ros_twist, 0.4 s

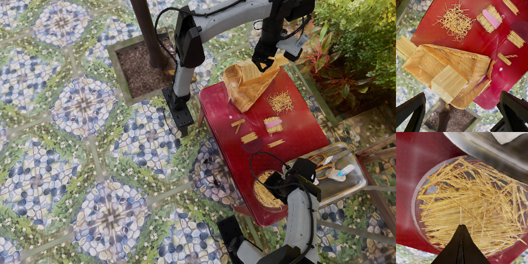R 218 -166 43, 0 2 -100, 36 -93 -1, 0. L 340 254 251, 15 -19 -97, -77 -64 1, 88. Camera -49 -45 876, 10 23 -97, 92 -39 0

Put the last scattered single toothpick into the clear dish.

right_twist: {linear: {x: -0.001, y: -0.002, z: -0.001}, angular: {x: 0.00, y: 0.00, z: 0.00}}
right_gripper: {position: 0.000}
left_twist: {linear: {x: 0.000, y: 0.000, z: 0.000}, angular: {x: 0.00, y: 0.00, z: 0.00}}
left_gripper: {position: 0.089}
